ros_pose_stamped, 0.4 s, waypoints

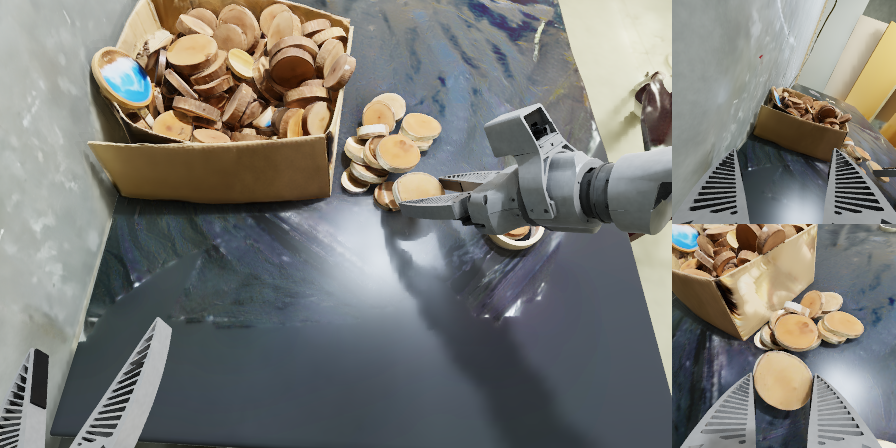R 581 -123 61, 44 43 -79, 55 -83 -14, 75. L 363 252 188, 94 -2 -34, 9 -94 32, 119. Camera 288 65 592, 43 -8 -90, -7 -100 6
right_pose: {position: {x: 0.5808, y: -0.1233, z: 0.0613}, orientation: {x: -0.912, y: -0.251, z: -0.285, w: 0.155}}
right_gripper: {position: 0.0752}
left_pose: {position: {x: 0.3632, y: 0.2525, z: 0.1877}, orientation: {x: 0.808, y: 0.132, z: 0.564, w: 0.106}}
left_gripper: {position: 0.1191}

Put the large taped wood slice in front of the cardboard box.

right_pose: {position: {x: 0.5272, y: 0.0310, z: 0.0624}, orientation: {x: -0.915, y: -0.313, z: -0.230, w: 0.110}}
right_gripper: {position: 0.0688}
